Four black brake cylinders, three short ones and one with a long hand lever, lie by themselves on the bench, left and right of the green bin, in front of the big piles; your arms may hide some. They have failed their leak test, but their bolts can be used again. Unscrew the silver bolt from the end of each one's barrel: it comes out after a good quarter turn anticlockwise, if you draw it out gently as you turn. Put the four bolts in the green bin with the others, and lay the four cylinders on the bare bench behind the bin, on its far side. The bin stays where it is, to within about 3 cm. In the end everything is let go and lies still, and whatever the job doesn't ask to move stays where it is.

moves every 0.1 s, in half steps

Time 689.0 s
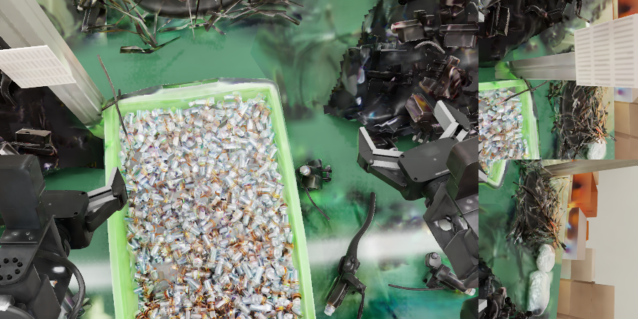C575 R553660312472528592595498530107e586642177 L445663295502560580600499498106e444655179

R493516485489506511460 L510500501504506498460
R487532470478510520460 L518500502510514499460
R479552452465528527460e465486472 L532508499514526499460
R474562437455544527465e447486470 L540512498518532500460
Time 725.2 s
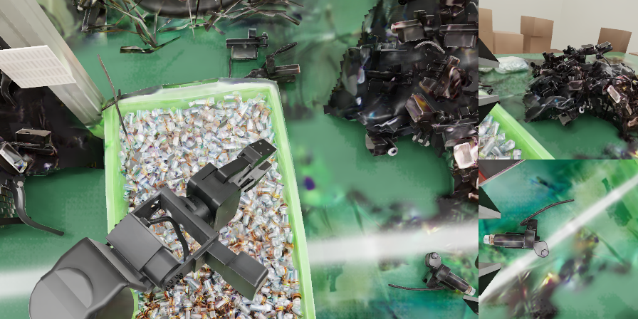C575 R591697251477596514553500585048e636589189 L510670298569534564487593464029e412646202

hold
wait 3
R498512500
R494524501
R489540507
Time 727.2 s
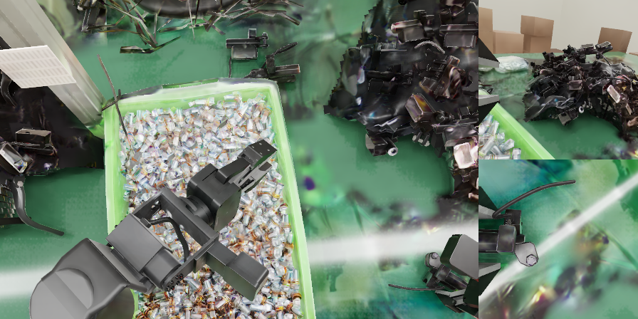C575 R587714253477596514553500585048e638601201 L510670298569534564488593464029e412646201

R500500500500500500460
R500498500500500500460
R500498500500500500464
R500498500500500500475
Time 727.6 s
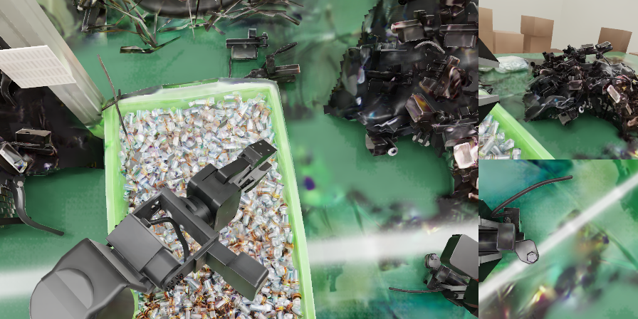C575 R587714253477596514553500585026e638601201 L510670298569534564488593464029e412646201

R493482505494508501475
R489464509488516503475
R466448535479532508490
R448444551470546513490
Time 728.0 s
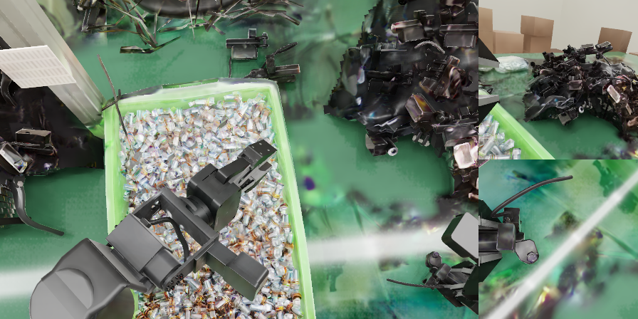C575 R585709252477597504564512576026e637605200 L510670298569534564488593464029e412646201

R434444574478548518490
R433452580486546521490
R443464566492538519490
R454470559496530516490e480542542
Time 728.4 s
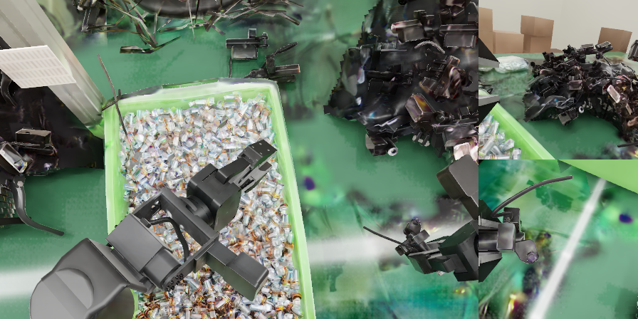C575 R572700263465593498581532550026e624630204 L510670298569534564488593464029e412646201

R460472556494532515490e486528539
R450472559494538519490
R424464574497550526490
R409460581497558526490e489514509
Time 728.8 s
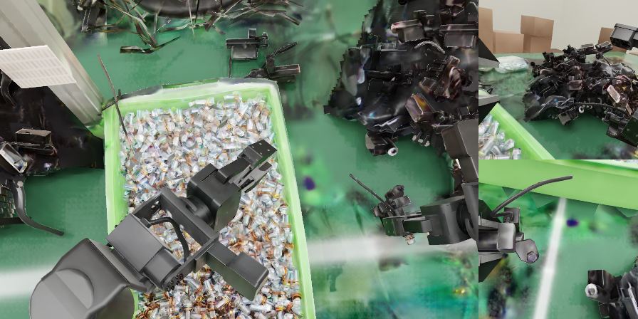C575 R558692278451587510586547519026e619637209 L510670298569534564488593464029e412646201

R401460580490566519490e481522512
R400462576483568512490
R388462573475572509490
R386460575469576507490
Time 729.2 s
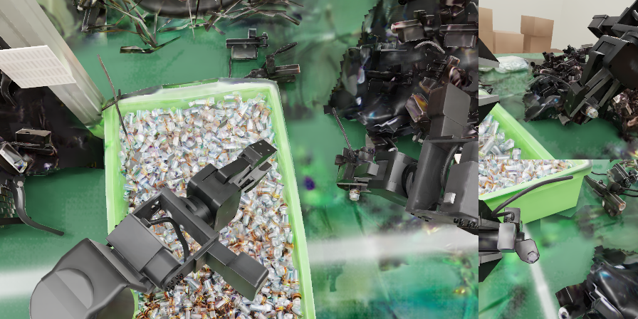C575 R540686294456587523580549466026e608646212 L510670298569534564488593464029e412646201

R393460563473566507490
R404464554477556508490e396548551
R423474544483544506490e430526551
R436478536492534503490
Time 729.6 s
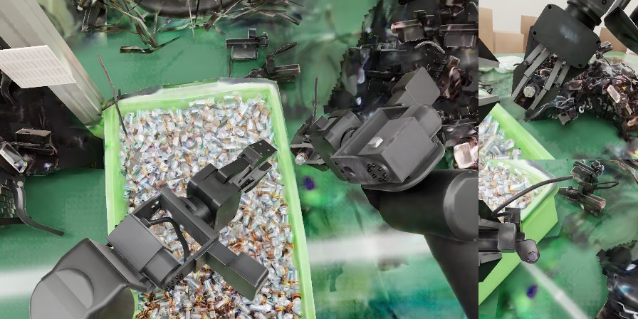C575 R524681304463590525558543431026e588656221 L510670298569534564488593464029e412646201

R451486525496526504490
R460490518500518502490e495498544
R479494510500508500490e505496529
R491496505
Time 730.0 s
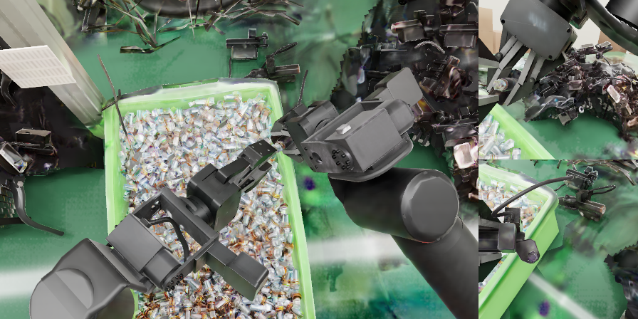C575 R518679307465590528549543424026e586657227 L510670298569534564488593464029e412646202

hold
hold
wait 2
L508506505
L517512512
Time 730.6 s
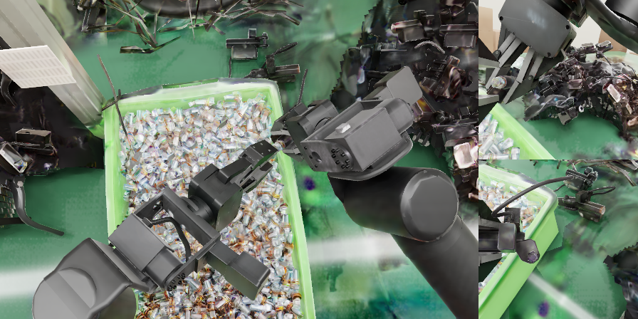C575 R518679308465590528549543424026e586656228 L511671299569534564488592464029e413647202

L522512516
L522510518
L516508516
L511504513
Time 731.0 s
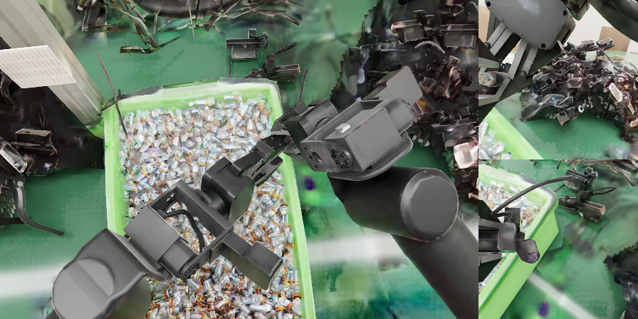C575 R518679308465590528549543424026e586656228 L515674301569534564488592464029e417650204

L505500509
L502496504
hold
hold
L500496502
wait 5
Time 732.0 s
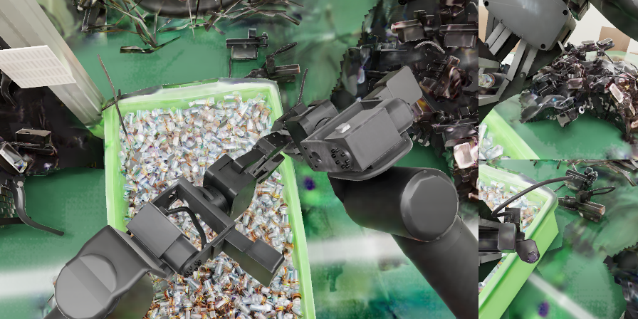C575 R518679308465590528549543424026e586656228 L515673302569534564488592464029e418650205

hold
L500500500500500500471
L500498500500500500471
L500498500498498500481
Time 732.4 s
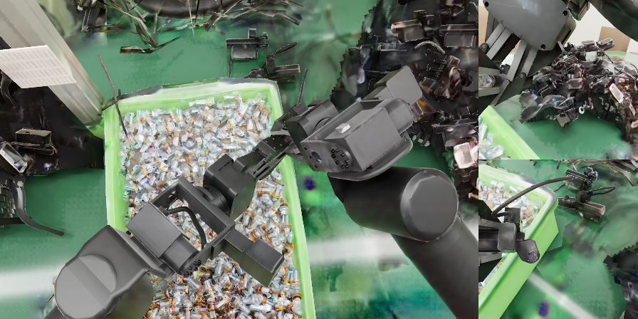C575 R518679308465590528549543424026e586656228 L515673302569534564488592464013e417650205

L500498500498498498488
L502498500487492487488
L502498500474488475488
L500498500454478457490
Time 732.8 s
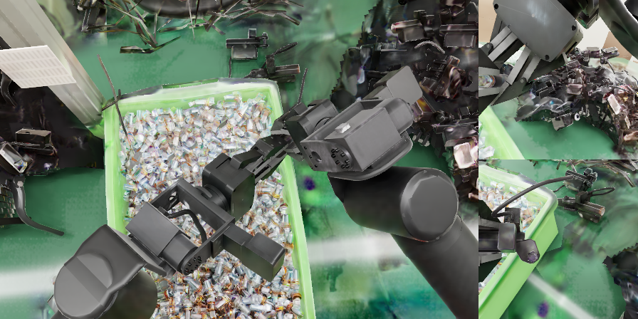C575 R518679308465590528550543424026e586656228 L515673302569534564502587451013e421651203

L500500500440470443490
L500500498432464437490
L498500498428464434490
L498498496427464432490
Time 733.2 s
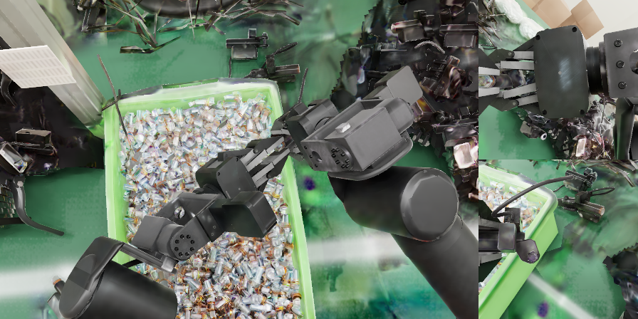C575 R518679308465590528549543424026e586656228 L515673302569534564549542424013e434656194

L496498496426462434490
L496498496428464434490
L496498496430464434490e585506475
L496498496440468443490e570502487
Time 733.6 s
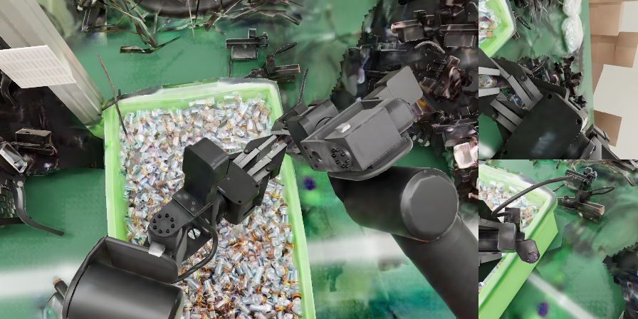C575 R518679308465590528549543424026e586656228 L514673302569534564573475436013e452658187

L497498494449474452490
L493496491463482466490
L489494489478488478490e517496492
L484492484489496489490e477498490
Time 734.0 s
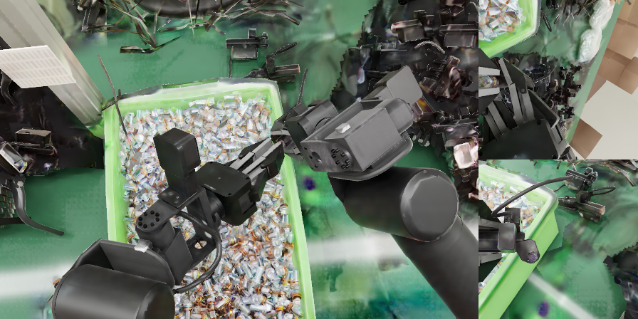C575 R518679308465590528550543424026e586656228 L513672301568534564571447453013e460658185

L480492478
L480492480
L486494480e461494484
L491496487e465496490
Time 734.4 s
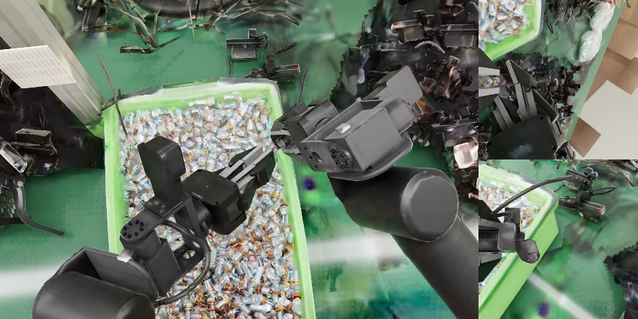C575 R518679308465590528550543424026e586656228 L509670297569534564570446454013e455657183

L497502494
hold
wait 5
R490496515512490499490 L497506494500502504490
R479492530522480498490 L491514489497502508490
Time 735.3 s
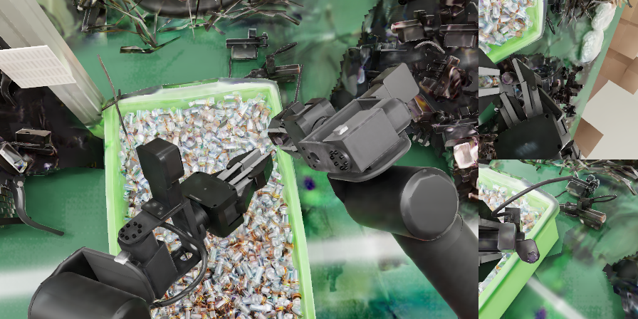C575 R517679309464588530551545427026e587656228 L509670297569535564570446453013e453657183

R468492555537464488490e542478563 L482522482493500513490
R460492572550452481490e544468583 L478526480488500515490e455498505
R455496586555444476490 L472530477486500517490e449498507
R450500591557440472490 L468534479486500521490
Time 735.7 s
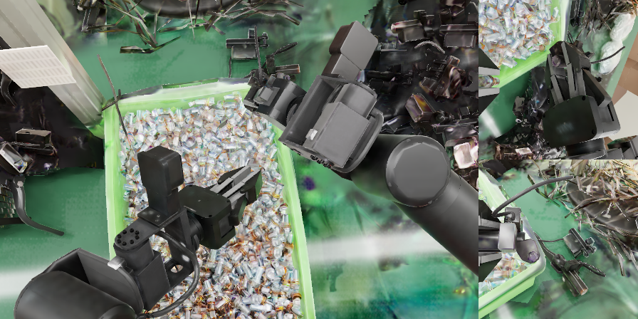C575 R506678324460578547578557472026e593650245 L505677291564549559576451458013e446656183

R442506594555434476490 L470532479488498521490
R434510594550430479490 L470530479488498521490
R432518589542426480490 L474530479486500521490e478500514
R431524581536424480490 L478524484486500519490e478502520
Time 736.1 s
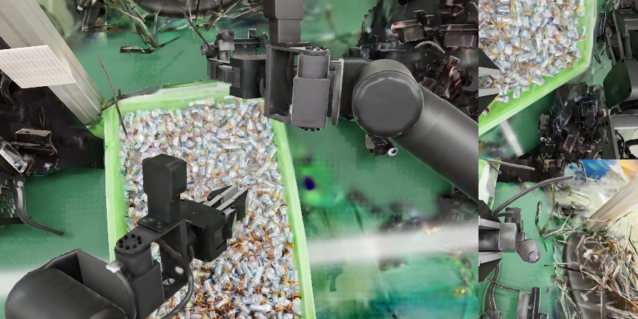C575 R491681340443568546582545535026e590639266 L500684286556564553583458463013e444656184

R442534576529424475490 L479520492490498515490
R449542569525422470490 L484516496493498511490
R469554565526428459490 L492512499495498506490
R486564557529432451490 L496510502498498504490e475498509
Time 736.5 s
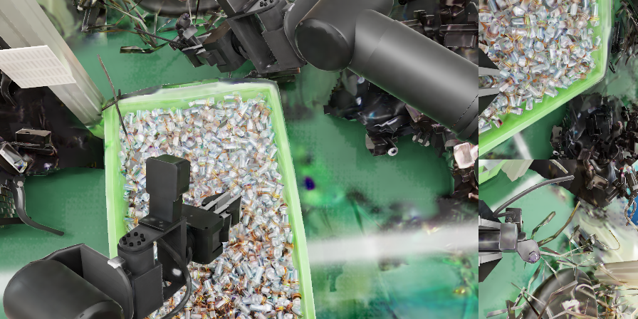C575 R482692352439575526556518581026e574624284 L497687285551570550586462466013e444657187

R503576545532442447490 L496506502e465496508
R520582542534452445490 L496504502
R521574526527470457490 L498500504
R516560518519482472490
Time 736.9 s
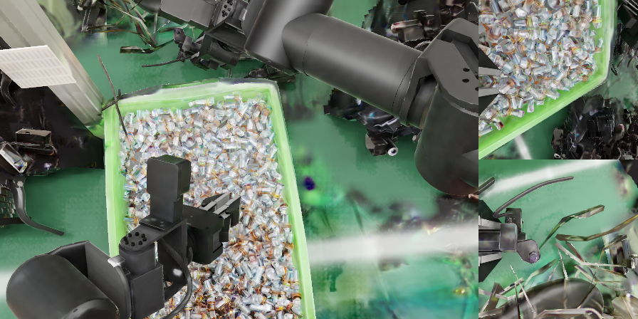C575 R484706358457586525531488594026e556618287 L497688284550571550586462467013e440657187

R511542511512492485490 Le469494509
R508532505505498492490 Le465492510
R502516502 L496504502
R502506500
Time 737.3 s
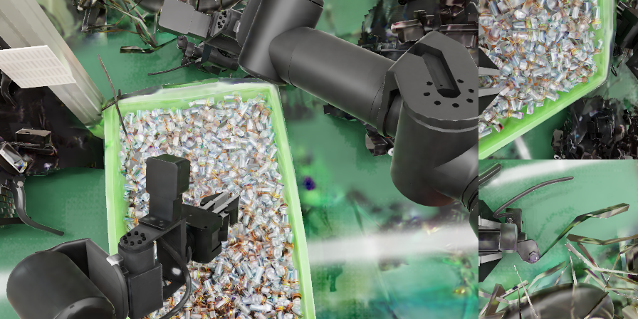C575 R485712359461588528527481595026e549620285 L497688285550571550586463466013e436656188

hold
hold
hold
hold
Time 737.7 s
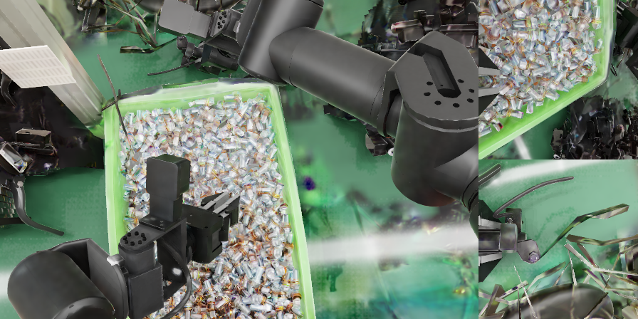C575 R485712359461588528527482595026e549620285 L497688285550571550586463466013e436656189

hold
hold
hold
R500500502500500500514 L500498500500500500540
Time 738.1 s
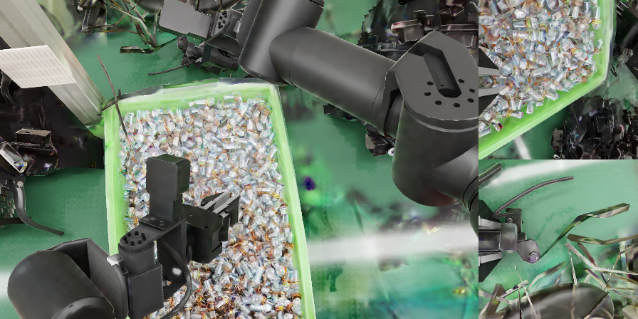C575 R485712360461588528527481595026e550620285 L497688285550571550586463467016e435656189

R500500500500500500511 L500498500500500500540
R505484494500500500509 L491488493500500500540
R511470493 L481476488498498500522e482494496
R519438492498502500500 L452468475492490499509e482490480
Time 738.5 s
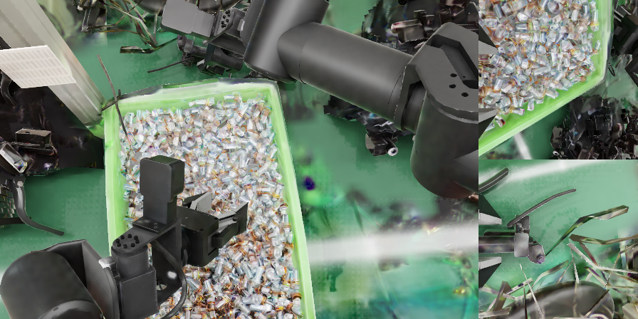C575 R487709358463588528527481594035e556618287 L495685283550571549586461468058e434655188

R522416486496504500500 L429468466488484501500
R510388483490508499500 L417476465488480503500
R500376480486512499500 L421482470490478501500e474478459
R481372468480520502500 L405490462486474503500e447462448
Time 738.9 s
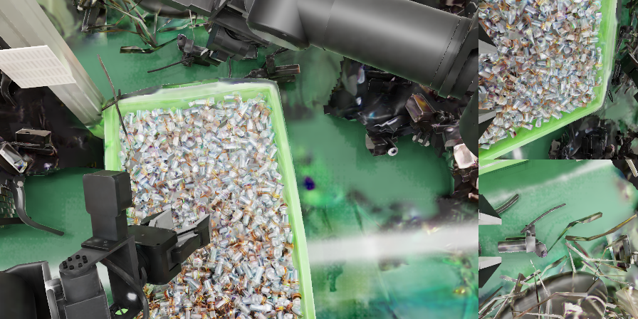C575 R490692354466591523532488594035e566610292 L482680277545574550589459481059e433653182

R480380456471528505500e491470509 L391498450481472506500
R475398429466528521500e519512496 L381506447479466512500
R471416409464530538500 L377512447476464514500e452440439
R497448393468524553500 L379522447472460515500e455442447
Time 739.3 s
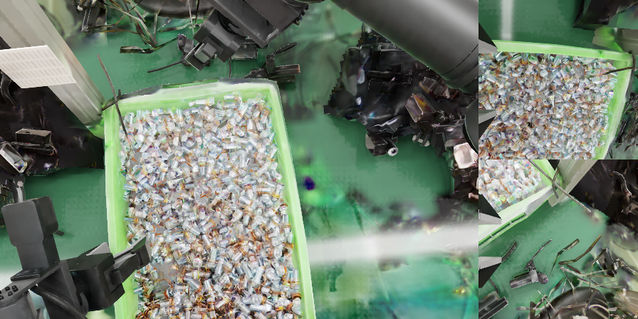C575 R486671340459591510550513585035e569611291 L459680268529583547593463507059e423643170

R508462386475516568500 L377534445468456519500
R522484384478506572500e657594398 L385544444462452518500
R523492380482498573500e647570381 L385548446458448520500
R522504388492488561500 L403550452462452518500
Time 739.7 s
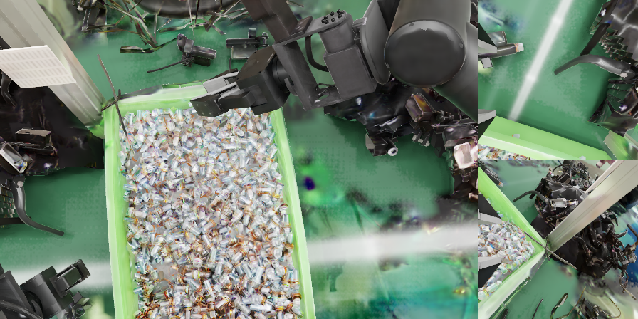C575 R488664315416555500534551579035e599630271 L432688256500597526585487551059e418636165

R515510399501482550500 L422550460466458515500e463474504
R509508431504486535500 L455544471477472508500e457470508
R509510453506490521500 L474536477483486504500
R504506478503496510500 L492522485492494501500
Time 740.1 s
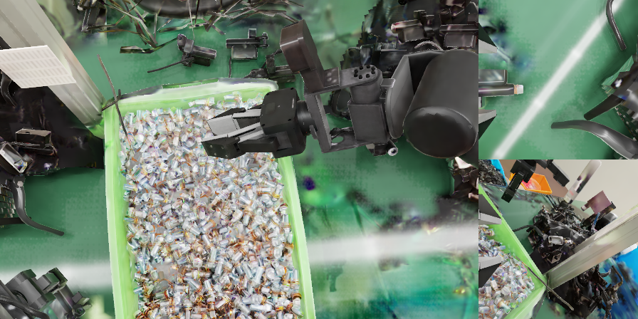C575 R490665303406535494515554583035e609634258 L423696251491599511575500566059e413633166

R503506492 L496508496e490492501
Le490492501
hold
hold
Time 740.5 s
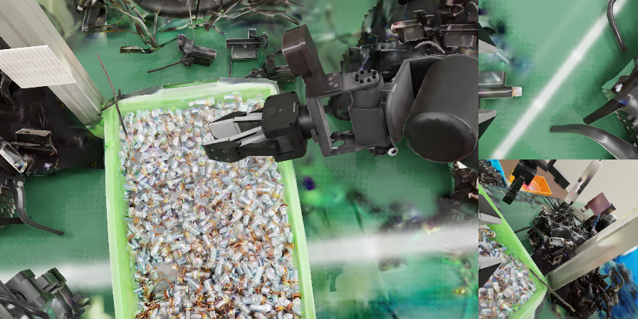C575 R490665303406534494514554583035e609635257 L422696251491599510574500567059e412632166

hold
L502512498505498492500
L504524498512496485500
L499542494514492483500
L501552494514490483500e521494472
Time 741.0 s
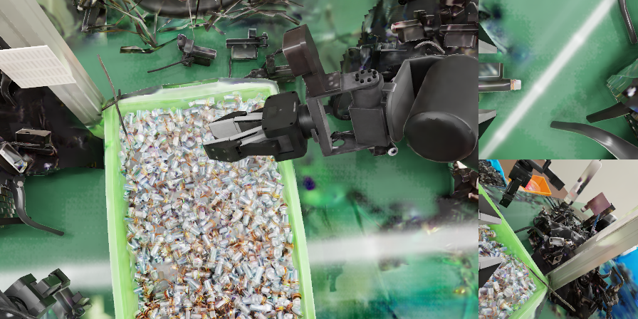C575 R490665303406534494514554583035e609635257 L424702252500598520572486568059e415632162

L503554494509492487500e514498485
L505550494505496492500
L506540497
L506530501
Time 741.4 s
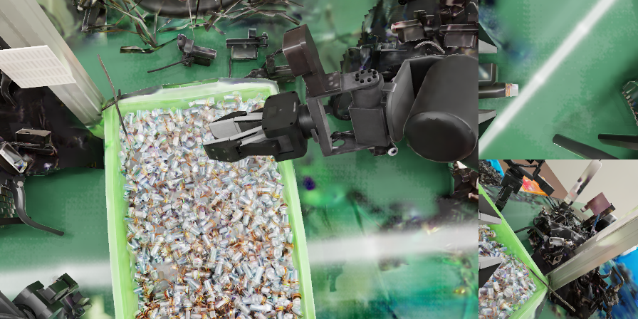C575 R490665303406534494514554583035e609635257 L425711251504597523570481569059e418632161

L504520504
L502514504
L500506504
hold
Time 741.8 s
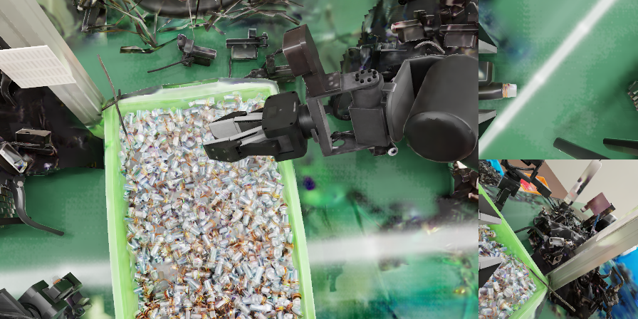C575 R490665303406534494514554583036e609635257 L425713252505597523569480569059e418633161

hold
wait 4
L500500500500500500460
L500500500500500500460
L500500500500500500460
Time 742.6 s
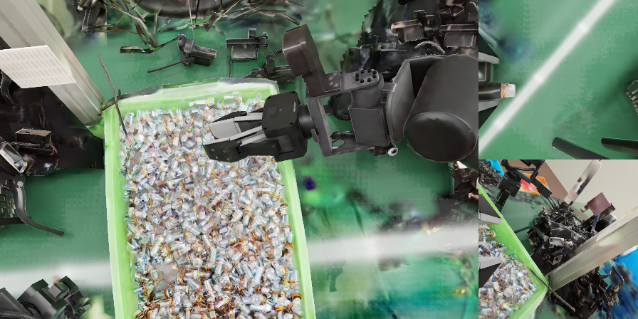C575 R490665303406534494514554583036e609635257 L425713252505597523569480569038e418633162

L500500500500500500463
L503480506504512502463
L507462511506522505463
L513442530513546509490
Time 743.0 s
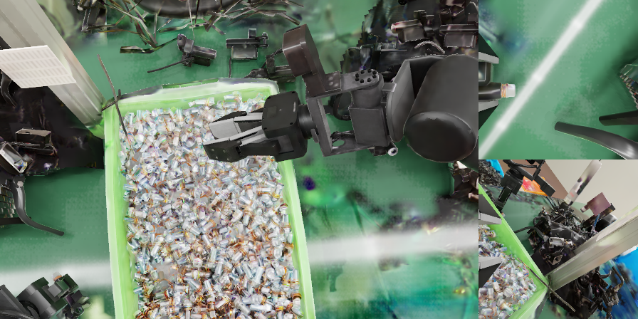C575 R490665303406534494514554583036e609635257 L426710253505597525574480564038e416632162

L521436544519564512490
L526430559522578516490
L531428570524582519490
L538426576526584519490
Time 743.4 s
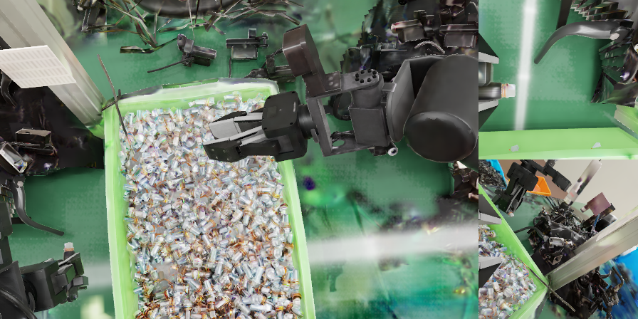C575 R490665303406534494514554583036e609635257 L431697264511593535597483515038e401625172

L546424577526584519490
L558422582530584517490
L565422585533582515490e449454599
L582430583537580512490e467462589
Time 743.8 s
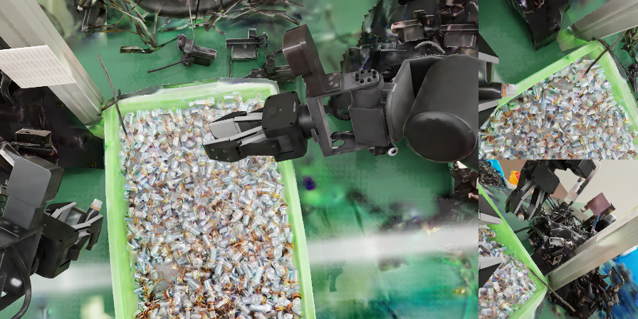C575 R490665303406534494514554583036e609635257 L445681282527586544586499449038e388616193

L594436584541578508490
L605454573542576504490
L608466568542572504490
L605480557538566506490
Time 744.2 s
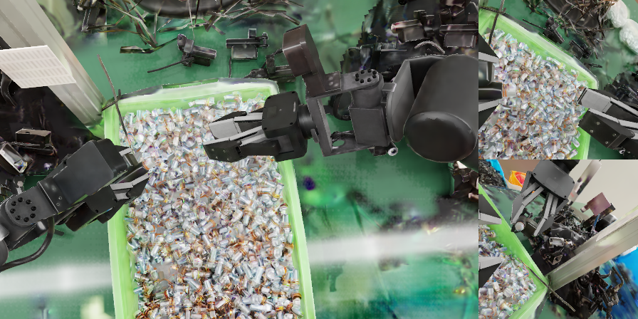C575 R490665303406534494514554583036e609635257 L465672297548573548548524415038e388617206

L599486555533560510490
L572492540523542508490
L551492529515528506490
L522496516508514505490
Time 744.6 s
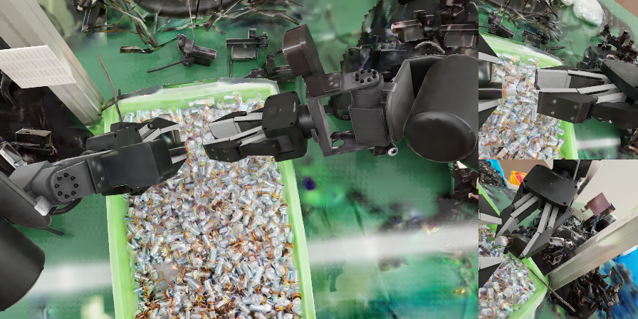C575 R490665303406534494514554583036e609635257 L478671304557569544521539410038e392624215

L507496507
hold
hold
hold
R490504501
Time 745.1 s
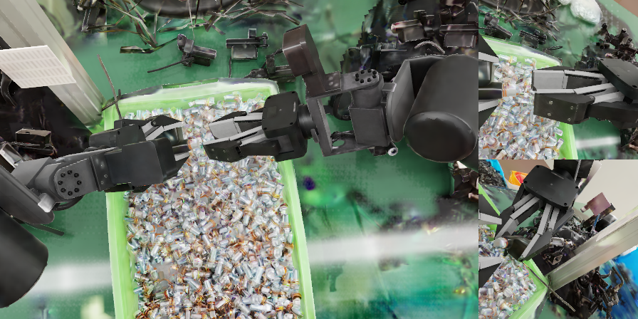C575 R490665303406534494514554583036e609635257 L478671305557569544520539410038e393624216

R480510500
R474514499
R474514501
R480510502
